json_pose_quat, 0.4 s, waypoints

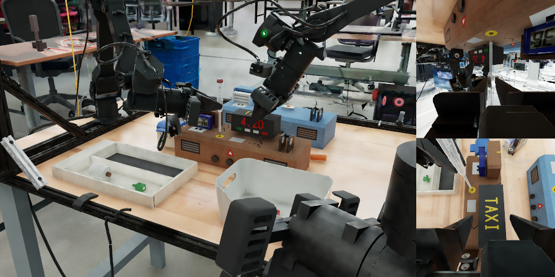R -20 -55 125, 0 49 -87, 100 -1 0, 67. L -75 36 152, 69 -71 -18, 72 70 0, 12. Camera -844 -372 426, 81 45 -38, 49 -87 -1
{"right": {"position": [-0.020, -0.055, 0.125], "rotation": [0.180, -0.688, -0.679, -0.181], "gripper": 0.067}, "left": {"position": [-0.075, 0.036, 0.152], "rotation": [0.591, 0.300, 0.707, -0.248], "gripper": 0.012}}

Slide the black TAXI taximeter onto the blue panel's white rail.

{"right": {"position": [-0.020, -0.047, 0.110], "rotation": [0.183, -0.688, -0.679, -0.180], "gripper": 0.066}, "left": {"position": [-0.075, 0.036, 0.148], "gripper": 0.000}}
